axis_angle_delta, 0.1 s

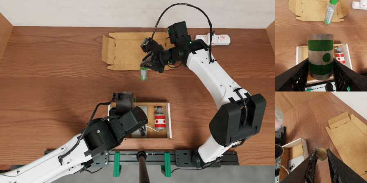R 396 -5 205, 11 76 -64, 94 -29 -18, 26. L 193 58 185, 57 -18 -81, -9 -98 15, 52. Camera 65 30 790, 32 -1 -95, 0 -100 1

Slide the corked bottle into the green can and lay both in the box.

right position: 1.0 -1.0 5.7; rotation: 0.96 0.26 0.10 10.5; gripper: 1.5
left position: 2.7 -0.5 -0.6; rotation: 0.34 -0.87 -0.35 14.3; gripper: 4.0
